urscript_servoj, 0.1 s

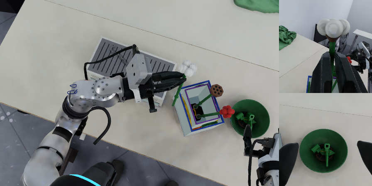R joints -44 -93 59 7 92 -4 17, 361 -287 128, 86 28 -43, 31 -95 0, 81. L joints -61 25 -2 -21 -68 60 8, 334 -29 293, 59 -80 5, -79 -57 20, 7. Camera 135 -28 827, 24 11 -96, 44 -90 0
servoj([-0.7766, -1.6226, 1.0371, 0.1216, 1.6090, -0.0658, 0.2895]) # right
rq_move(3) # right
servoj([-1.0606, 0.4286, -0.0403, -0.3615, -1.1869, 1.0498, 0.1332]) # left
rq_move(234) # left

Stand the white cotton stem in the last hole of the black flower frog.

rq_move(0) # right
servoj([-1.0846, 0.3695, -0.1839, -0.3281, -1.0006, 0.9020, 0.0556]) # left
rq_move(255) # left
